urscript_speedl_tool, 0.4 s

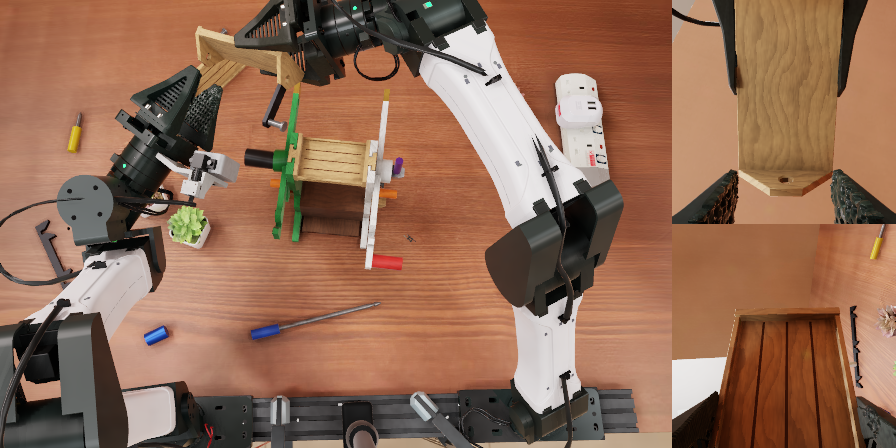R -96 559 379, -95 30 -10, 29 95 10, 62. L -165 582 353, 59 -26 76, 28 95 11, 42. Camera 880, -1 95 30, 100 1 0

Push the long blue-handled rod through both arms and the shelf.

speedl(in_tool([0.000, 0.000, 0.000, 0.00, 0.00, 0.00]), a=5) # right
rq_move(197) # right
speedl(in_tool([0.017, 0.019, -0.112, -0.16, -0.10, -0.04]), a=5) # left
rq_move(140) # left
